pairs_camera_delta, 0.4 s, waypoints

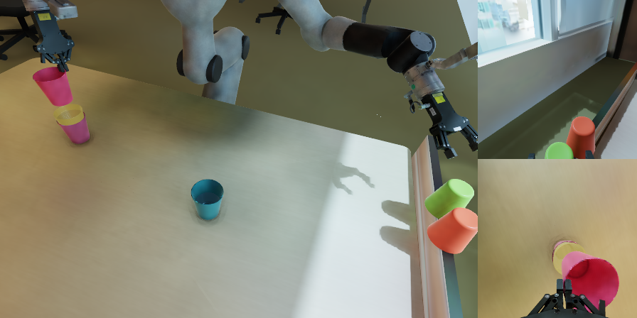R -463 -241 749, 8 86 51, -62 44 -65, 2. L 487 -24 621, 30 91 -28, -93 22 -28, 69. Camera 619, 5 -70 -72

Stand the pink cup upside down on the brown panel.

R: position x=+155 y=+29 z=-8 rotation rx=+2.5 ry=+9.3 rz=-23.6 grip=-2 | L: position x=+0 y=+0 z=+0 rotation rx=+0.0 ry=+0.0 rz=-0.1 grip=+1
